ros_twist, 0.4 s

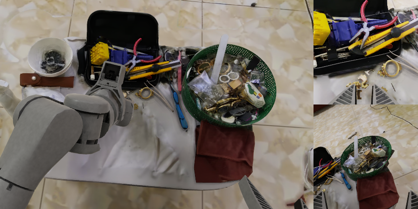R 349 -279 236, 78 -2 -63, -32 -87 -37, 119. L 623 -14 43, 45 -17 -88, -30 -95 3, 23. Camera 299 -19 849, 35 -10 -93, -8 -99 7

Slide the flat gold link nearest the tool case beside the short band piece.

right_twist: {linear: {x: 0.000, y: 0.000, z: 0.000}, angular: {x: 0.00, y: 0.00, z: 0.00}}
right_gripper: {position: 0.119}
left_twist: {linear: {x: -0.001, y: -0.001, z: 0.000}, angular: {x: 0.00, y: 0.00, z: 0.00}}
left_gripper: {position: 0.025}
